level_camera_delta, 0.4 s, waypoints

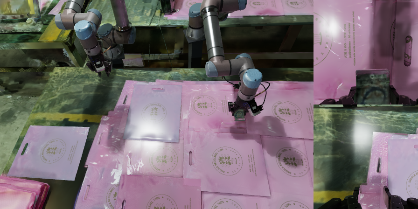R -393 885 825, 0 100 0, 99 0 -12, 43. L 333 1074 635, 0 100 0, 100 0 -8, 57. Camera 1162, -9 82 56, 99 11 0

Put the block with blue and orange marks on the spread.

R500500500500500500501 L494552483500503500460
